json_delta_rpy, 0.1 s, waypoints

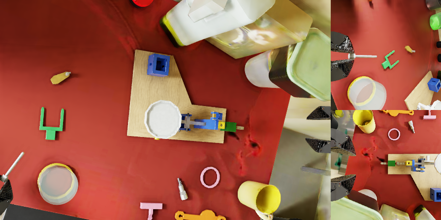R 510 -230 251, -1 6 -100, 98 21 0, 38. L 223 333 63, 63 -20 -75, -30 -95 0, 11. Camera 366 336 868, 12 -35 -93, 28 -89 37

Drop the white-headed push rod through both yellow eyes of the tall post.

{"right": {"position": {"x": 0.3, "y": -0.1, "z": 0.4}, "rotation": {"roll": -0.8, "pitch": -0.3, "yaw": -0.1}, "grip": 0.42}, "left": {"position": {"x": 5.1, "y": -0.7, "z": 1.9}, "rotation": {"roll": 1.2, "pitch": -0.7, "yaw": -2.4}, "grip": 0.00}}
